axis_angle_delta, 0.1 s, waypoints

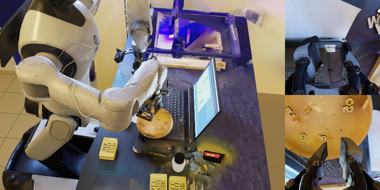R 365 -24 91, 1 0 -100, -94 35 -1, 21. L 254 249 103, -9 1 -100, -2 100 1, 35. Camera 436 -860 1037, -10 70 -70, 99 13 -1

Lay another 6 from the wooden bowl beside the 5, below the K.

right position: 2.5 0.1 -2.1; rotation: 0.00 0.05 -1.00 18.5; gripper: 2.0
left position: -0.1 0.0 0.0; gripper: 3.5
